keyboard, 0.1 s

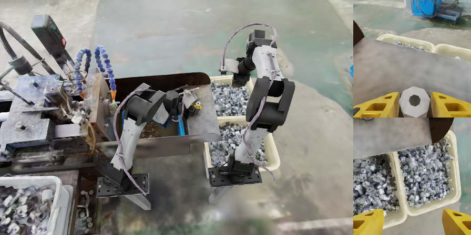R 237 734 610, -24 93 28, 11 -26 96, 50. L 87 902 577, 83 34 43, 46 1 -89, 28. Camera 922, -2 87 49, 100 2 0

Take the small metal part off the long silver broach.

L> x2
